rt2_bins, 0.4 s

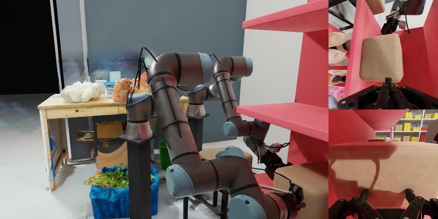R -730 128 62, -77 52 -35, 56 83 0, 87. L -766 398 139, -30 -90 -30, -17 -26 95, 0. Camera -785 1114 557, 59 -78 -21, -79 -61 0

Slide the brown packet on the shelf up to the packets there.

0 114 137 132 134 137 128 0 138 141 132 129 133 114 254
